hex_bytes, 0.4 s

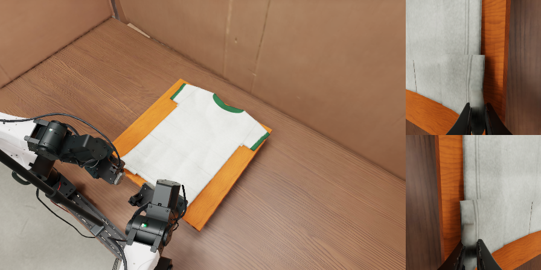R -83 791 260, 8 84 54, 51 -50 70, 11. L -264 795 394, 48 84 24, -52 49 -70, 11. Camera 917, 0 85 53, 100 0 0

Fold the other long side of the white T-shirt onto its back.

828741797800800800FFF82B8C57947F9802807FFF
